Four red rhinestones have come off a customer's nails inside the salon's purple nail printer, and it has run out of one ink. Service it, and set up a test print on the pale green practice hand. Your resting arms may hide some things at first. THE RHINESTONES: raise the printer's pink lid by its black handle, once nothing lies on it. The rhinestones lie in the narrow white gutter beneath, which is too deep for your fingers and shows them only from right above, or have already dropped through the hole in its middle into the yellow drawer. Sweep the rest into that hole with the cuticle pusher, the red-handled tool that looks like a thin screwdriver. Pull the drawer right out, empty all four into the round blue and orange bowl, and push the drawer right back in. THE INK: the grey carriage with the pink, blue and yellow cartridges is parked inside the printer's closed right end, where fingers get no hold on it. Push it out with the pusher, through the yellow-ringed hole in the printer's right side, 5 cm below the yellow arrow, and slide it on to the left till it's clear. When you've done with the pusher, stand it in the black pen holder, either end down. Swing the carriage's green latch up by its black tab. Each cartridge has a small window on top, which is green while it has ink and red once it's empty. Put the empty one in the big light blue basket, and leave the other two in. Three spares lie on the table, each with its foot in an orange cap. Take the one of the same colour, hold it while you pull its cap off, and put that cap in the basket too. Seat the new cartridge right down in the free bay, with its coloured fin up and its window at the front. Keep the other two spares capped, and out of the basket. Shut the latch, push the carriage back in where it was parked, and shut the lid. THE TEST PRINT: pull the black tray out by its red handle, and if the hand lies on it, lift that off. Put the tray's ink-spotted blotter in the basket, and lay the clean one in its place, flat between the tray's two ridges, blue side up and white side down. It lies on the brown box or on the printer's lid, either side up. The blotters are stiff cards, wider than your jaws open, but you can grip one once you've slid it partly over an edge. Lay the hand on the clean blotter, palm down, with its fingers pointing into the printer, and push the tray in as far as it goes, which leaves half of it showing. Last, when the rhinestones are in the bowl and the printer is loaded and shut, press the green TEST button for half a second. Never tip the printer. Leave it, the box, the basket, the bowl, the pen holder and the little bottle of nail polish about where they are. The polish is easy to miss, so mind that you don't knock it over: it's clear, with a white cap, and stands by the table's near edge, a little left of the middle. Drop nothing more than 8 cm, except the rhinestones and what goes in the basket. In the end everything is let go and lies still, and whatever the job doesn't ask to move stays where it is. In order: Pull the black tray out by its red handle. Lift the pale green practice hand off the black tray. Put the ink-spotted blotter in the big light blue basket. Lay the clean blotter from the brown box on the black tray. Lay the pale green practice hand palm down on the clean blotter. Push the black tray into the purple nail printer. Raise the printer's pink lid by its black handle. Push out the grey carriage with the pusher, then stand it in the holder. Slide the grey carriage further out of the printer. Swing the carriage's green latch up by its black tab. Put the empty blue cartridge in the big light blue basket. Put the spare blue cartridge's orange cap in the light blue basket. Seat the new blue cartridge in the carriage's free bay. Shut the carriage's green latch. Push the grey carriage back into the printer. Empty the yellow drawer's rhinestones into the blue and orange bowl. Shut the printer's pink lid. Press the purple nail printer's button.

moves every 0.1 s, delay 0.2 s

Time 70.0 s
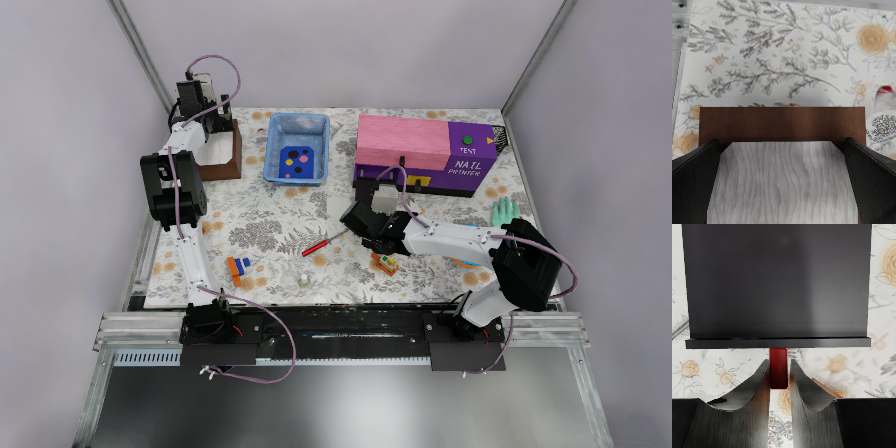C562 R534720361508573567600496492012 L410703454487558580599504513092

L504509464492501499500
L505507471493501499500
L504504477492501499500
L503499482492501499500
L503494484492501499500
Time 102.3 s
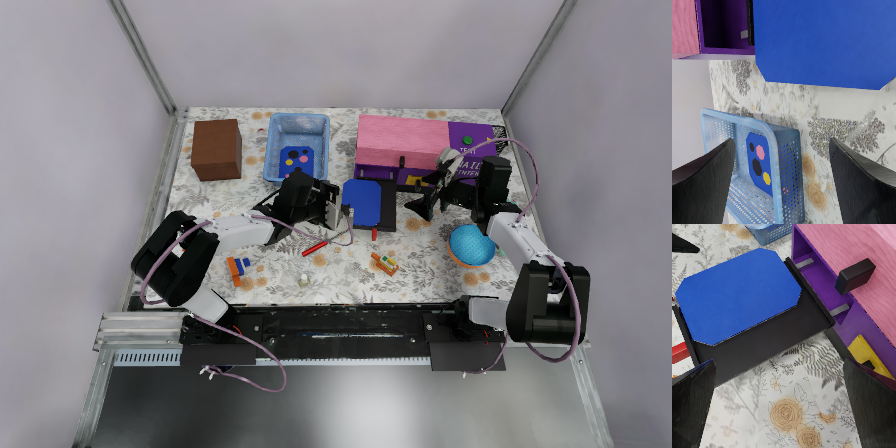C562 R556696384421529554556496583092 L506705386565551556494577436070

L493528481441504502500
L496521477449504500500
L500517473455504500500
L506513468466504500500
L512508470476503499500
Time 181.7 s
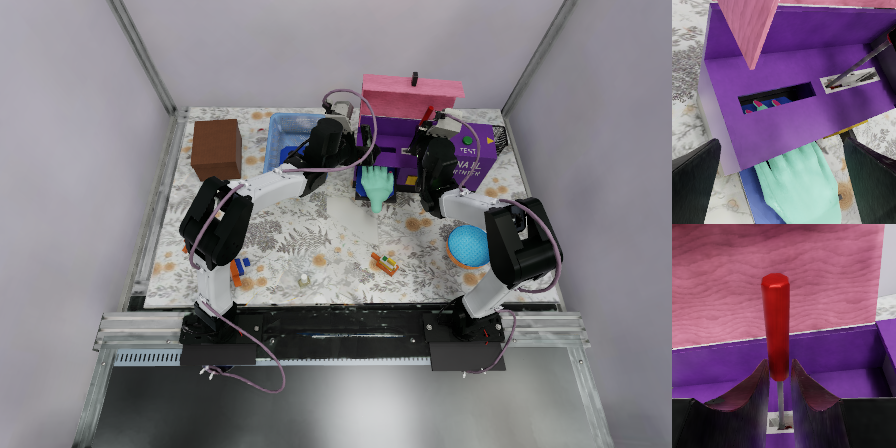C562 R563680426511495599598515490014 L522683416554533577582461459092

R499500500500500503490
R499502501500500505490
R498504501499500505490
R498506502499500505490
R498509502498500503490
R499511502497500501490
R499512502497500500490
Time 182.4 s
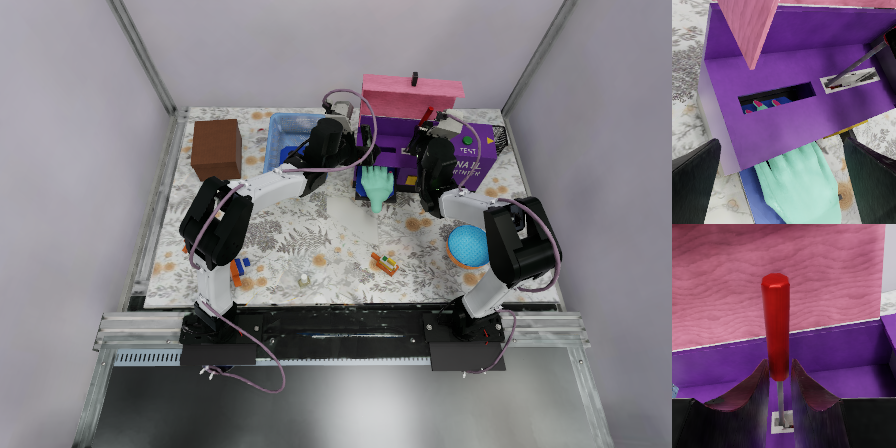C562 R562682426511496599598520490014 L522683416554533577582461459092

R499512502497500500490
R499511502497500499490
R499510502497500499490
R500506501498499496490
R501506501497500493490
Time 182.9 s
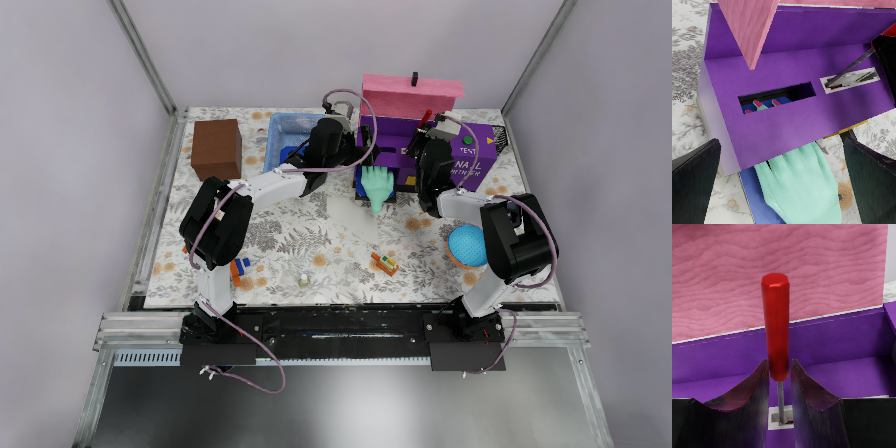C562 R562685427512499599597520489014 L522683416554533577582461459092

R502505500497500489490
R503505500497499485490
R505505500497500483490
R506505500496500482490
R504506499496500481490
R505506499495500481490
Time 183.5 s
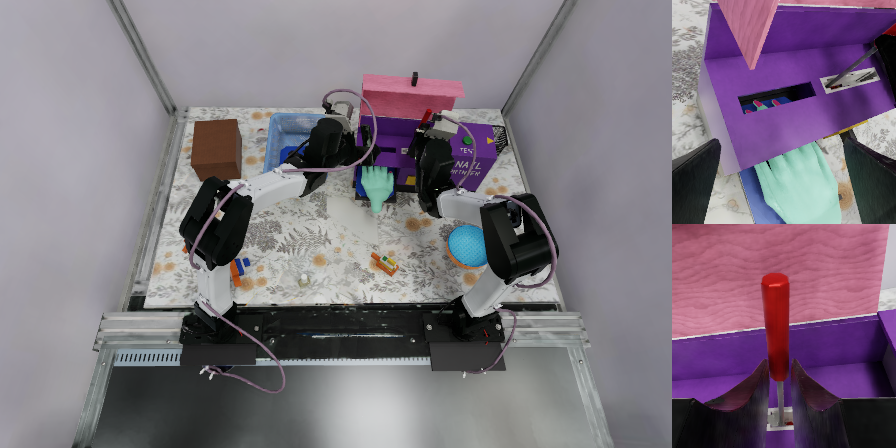C562 R563684427512497599599511489014 L522683416554533577582461459092

R505506499495500481490
R506506500495500482490
R504505499496500485490
R503504499496500488490
R501504499497499492490
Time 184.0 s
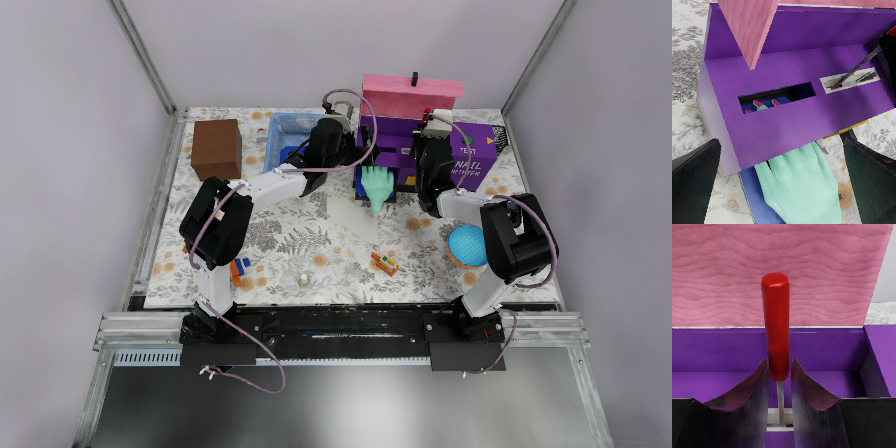C562 R565684427511496599599494489014 L522683416554533577582461459092

R502504499497500494490
R501504499497500495490
R500504499497499496490
R500504499497500496490
R501504500497500497490
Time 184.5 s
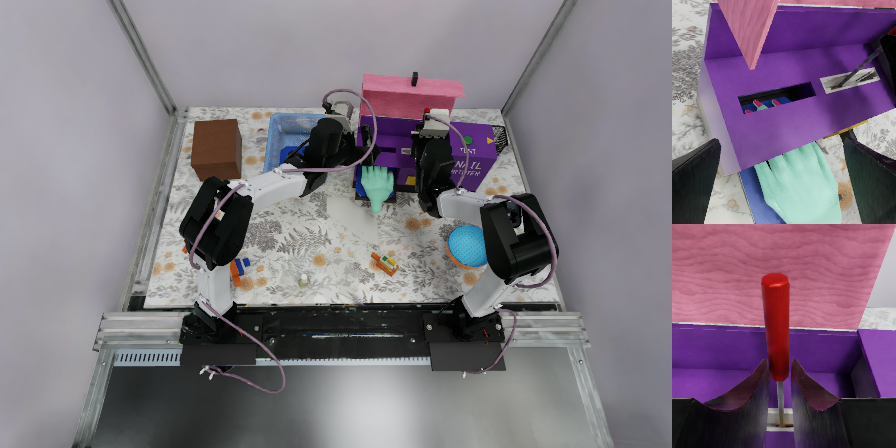C562 R566683427511496599599488489014 L522683416554533577582461459092

R500504499497499497490
R501504500497500497490
R500504499497499497490
R499504499497499497490
R500504499497500497490
R499504499497499497490
R500504499497499497490
R501504500497500497490
R500504499497499497490
R500494497500499498490
R501484495502499499490
R501473492504499500490
R502463490507499500490
R503451486510499501490 L512499503500499504500
R504447484511499502490 L524497506500498509500
R505456471506499502490 L542495510501497515500
